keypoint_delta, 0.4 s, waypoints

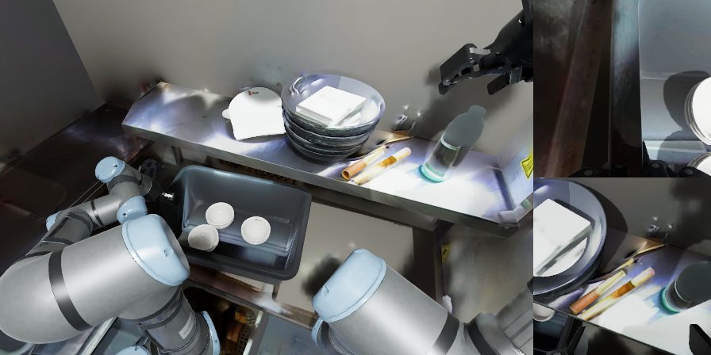R 366 241 458, 1 87 50, 100 -1 0, 87. L -355 810 644, 24 90 35, 96 -16 -25, 10. Camera 974, 1 72 69, 100 -2 0

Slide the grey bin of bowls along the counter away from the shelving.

L663496443486501506504498499
